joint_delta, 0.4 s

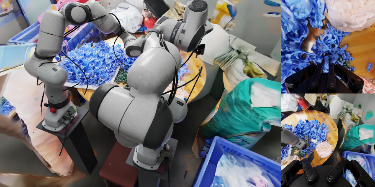R joints -4 -64 -8 -161 -1 127 -10, 354 -358 408, 50 3 -87, 1 -100 -2, 88. L joints -9 34 -31 -114 29 139 16, 468 -68 49, 0 3 -100, -97 -25 -1, 18. Camera -492 -427 920, 66 26 -71, 37 -93 0

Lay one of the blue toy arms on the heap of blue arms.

L506512499503499518517482
